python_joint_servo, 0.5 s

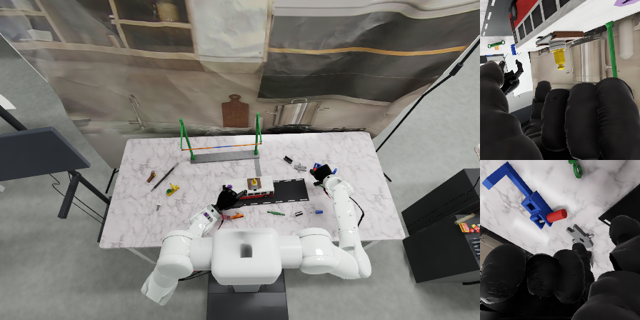R joints -96 -48 96 -93 -72 -27 18, 465 -393 103, 3 23 -97, -100 3 -3, 40, tips -7 -135 202, -12 -174 192, -12 -132 120, 20 -127 119, 24 -145 107. L joints 108 -63 -69 -106 88 -18 27, 347 10 145, 12 -79 -60, 83 -25 50, 46, tips -26 129 213, -15 180 199, -15 134 118, 3 130 109, 11 131 104. Camera -185 2 1382, 52 1 -85, -2 -100 -2
right.servo_j([-1.678, -0.845, 1.684, -1.617, -1.260, -0.474, 0.315])
right.gripper.move(0.040)
right.move_thumb(-0.007, -0.135, 0.202)
right.move_index(-0.012, -0.174, 0.192)
right.move_middle(-0.012, -0.132, 0.120)
right.move_ring(0.020, -0.127, 0.119)
right.move_little(0.024, -0.145, 0.107)
left.servo_j([1.890, -1.102, -1.197, -1.849, 1.541, -0.308, 0.468])
left.gripper.move(0.046)
left.move_thumb(-0.026, 0.129, 0.213)
left.move_index(-0.015, 0.180, 0.199)
left.move_middle(-0.015, 0.134, 0.118)
left.move_ring(0.003, 0.130, 0.109)
left.move_little(0.011, 0.131, 0.104)

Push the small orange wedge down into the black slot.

right.servo_j([-1.584, -0.739, 1.602, -1.359, -1.419, -0.568, 0.079])
right.gripper.move(0.043)
right.move_thumb(-0.006, -0.135, 0.202)
left.gripper.move(0.048)
left.move_index(-0.015, 0.179, 0.199)
